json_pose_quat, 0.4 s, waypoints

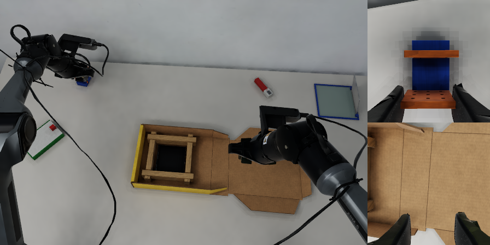R 287 -168 146, 24 19 -95, 7 -98 -17, 34. L 553 324 40, 31 -6 -95, -17 -99 1, 37. Camera 14 -31 821, 45 3 -89, 6 -100 0
{"right": {"position": [0.287, -0.168, 0.146], "rotation": [0.091, -0.988, -0.024, -0.121], "gripper": 0.034}, "left": {"position": [0.553, 0.324, 0.040], "rotation": [0.017, 0.983, -0.082, 0.161], "gripper": 0.037}}

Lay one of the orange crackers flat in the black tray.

{"right": {"position": [0.265, -0.119, 0.147], "rotation": [0.196, -0.977, -0.046, -0.066], "gripper": 0.040}, "left": {"position": [0.550, 0.318, 0.085], "rotation": [0.020, 0.981, -0.096, 0.169], "gripper": 0.034}}
